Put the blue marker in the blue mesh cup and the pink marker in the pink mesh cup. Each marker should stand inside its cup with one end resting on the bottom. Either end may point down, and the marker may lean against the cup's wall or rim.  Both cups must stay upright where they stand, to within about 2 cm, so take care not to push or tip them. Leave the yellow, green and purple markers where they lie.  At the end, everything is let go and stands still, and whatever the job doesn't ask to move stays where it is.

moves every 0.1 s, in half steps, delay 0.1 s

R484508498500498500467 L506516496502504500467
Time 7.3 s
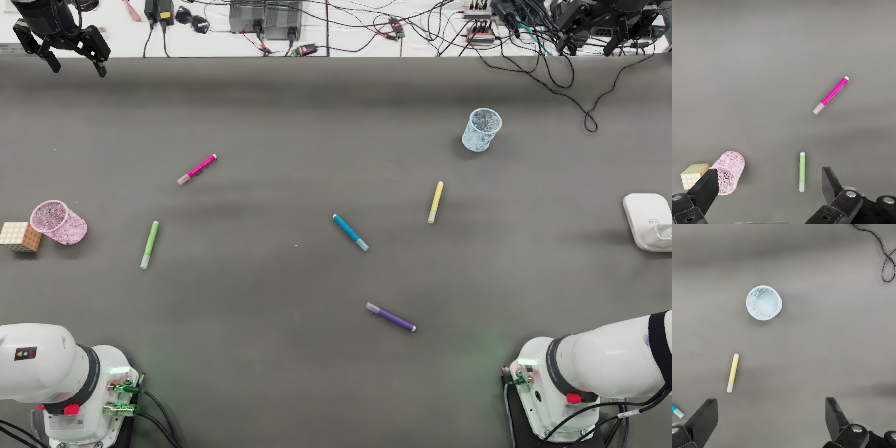C566 R626648408498600501600502491086e633587288 L377660405493600493600506494086e371587291

R466516495502496500467 L510532494504508498467
R432532489504490500467 L520566486508518498468
R404546483506486500481 L526590478514528496485
R379562464508480498495 L533618462518538494500
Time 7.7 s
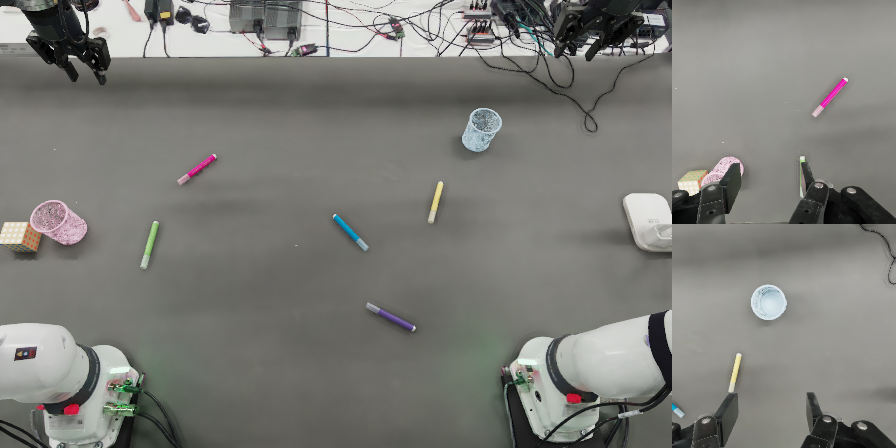C566 R619651408498600501600502496053e632587288 L379668406494600496599506488052e372587290

R365570448510478498500 L535632449520544492500
R363574430512478498500 L535638437522546488500
R367576418512476498500 L533640435522548488500
R377576410514476498500 L529640438522548486500
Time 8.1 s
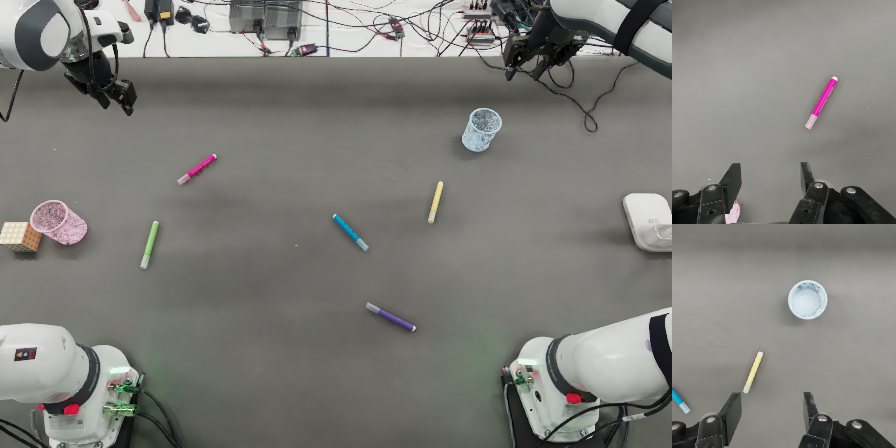C566 R596664403497600504599503510053e630586284 L385691402499600506594503466052e372586287

R385578408514476498500 L529640444522548486500
R391580404514478498500 L529640454520548484500
R395582402514478498500 L529640464520548484500
R400584400516476500500 L528634480516544486500
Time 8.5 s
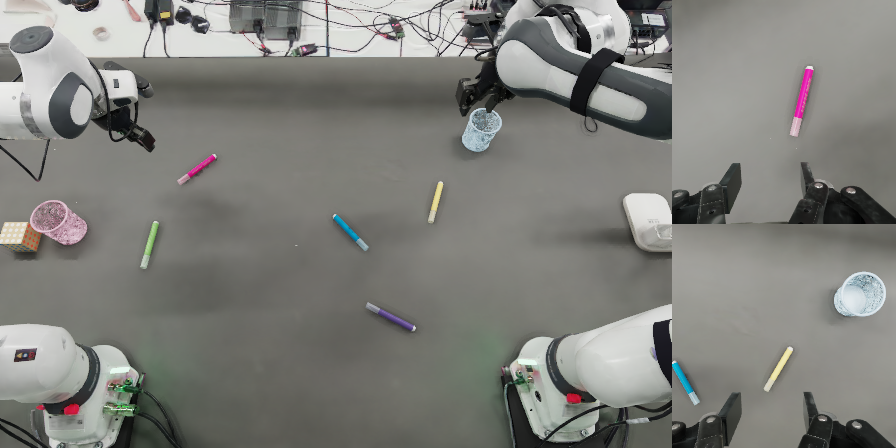C566 R578676393495600508597503523053e629585279 L389710396508599515585501447052e373586286

R402586400516476500500 L526630496514540486500
R408586399516476500500 L526608508510530490500
R410586399514478500500 L524588516508522492500
R412588399514478502500 L518558518506514496500
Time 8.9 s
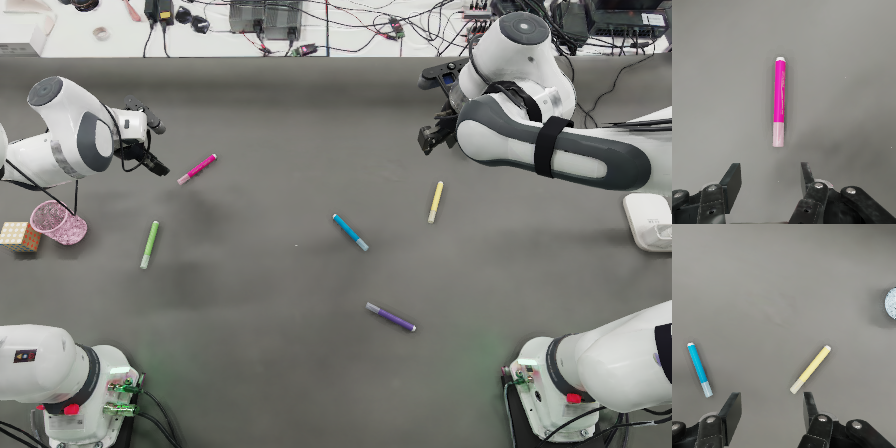C566 R559692377492599513592502539053e627585276 L393731393518597518572499431052e373590297

R414590401514476502500 L512532520504508496500
R415596405514476502500 L506510522504504498500
R413604407512476502500 L502498520
R413612411512476504500 L500494516
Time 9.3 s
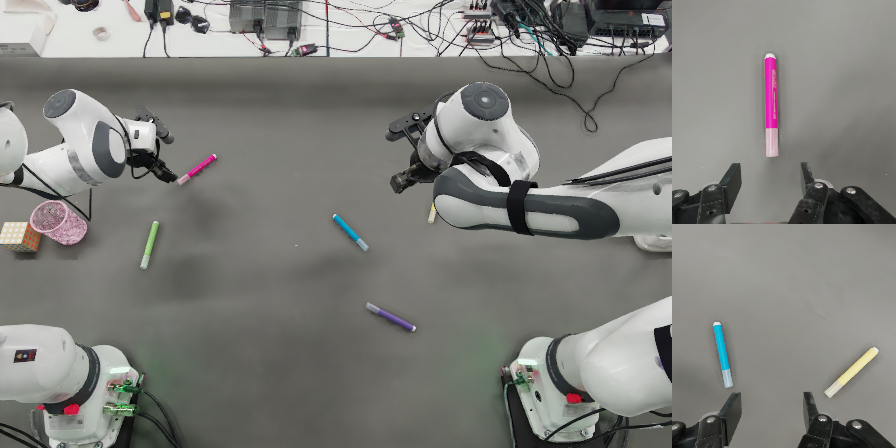C566 R545706362488598518586501551053e624586277 L395736394519596518570499429052e373592302

R413620413510476504500 L500496512
R423620425508478504500 L500496510
R433616433506480504500 L500498510
R449598453502488504500 L500500506
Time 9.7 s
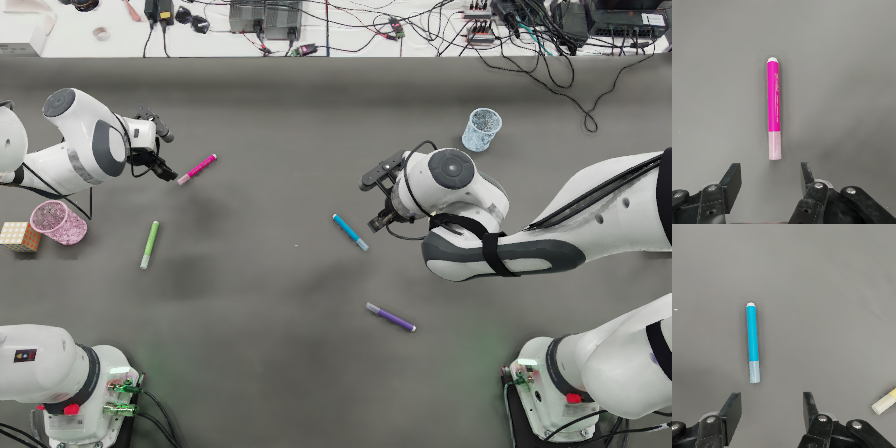C566 R534722351485597521579499562053e618587283 L395735395519596519570500429052e373592302

R460584467500494504500 L500500504
R474558486
R480536500
R484516506
